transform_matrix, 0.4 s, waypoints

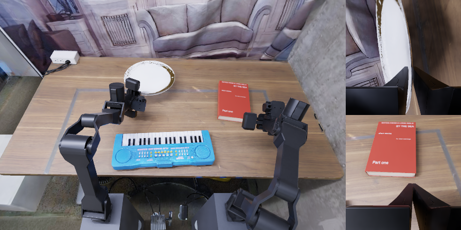R 309 -364 178, 72 -6 -69, -10 -99 -2, 0. L 510 148 95, 83 -36 -41, -38 16 -91, 4. Camera -114 10 822, 56 -3 -83, -1 -100 3
right matrix: 0.688 -0.099 0.719 0.309 -0.081 -0.995 -0.060 -0.364 0.721 -0.017 -0.692 0.178; gripper: 0.000
left matrix: -0.398 -0.382 0.834 0.510 -0.918 0.160 -0.364 0.148 0.006 -0.910 -0.414 0.095; gripper: 0.004

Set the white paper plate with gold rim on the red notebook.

right gripper: 0.001
left matrix: -0.400 -0.342 0.850 0.510 -0.916 0.145 -0.373 0.148 0.004 -0.928 -0.372 0.113; gripper: 0.000
